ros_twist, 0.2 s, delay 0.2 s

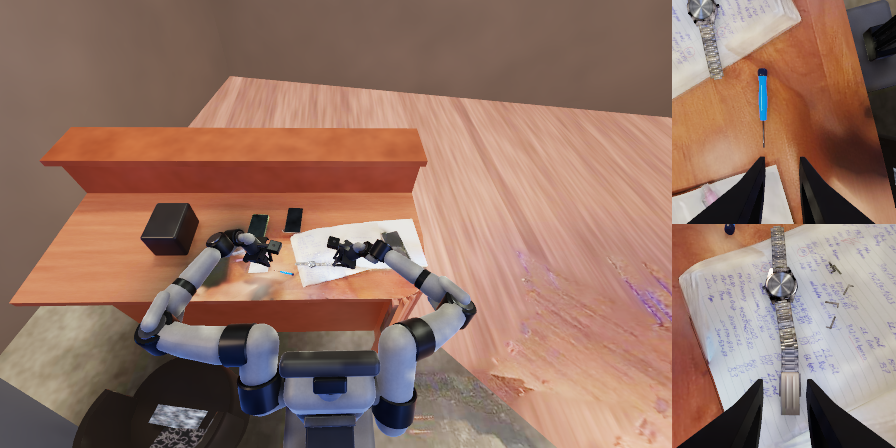R 468 -24 52, 9 64 -77, 99 -16 -1, 27. L 435 226 100, -11 -41 -91, -97 25 0, 21. Camera -121 0 1042, 62 -2 -79, -2 -100 2

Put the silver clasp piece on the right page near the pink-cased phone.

right_twist: {linear: {x: 0.006, y: 0.010, z: -0.029}, angular: {x: 0.00, y: 0.00, z: 0.00}}
right_gripper: {position: 0.028}
left_twist: {linear: {x: 0.000, y: 0.000, z: 0.000}, angular: {x: 0.00, y: 0.00, z: 0.00}}
left_gripper: {position: 0.022}
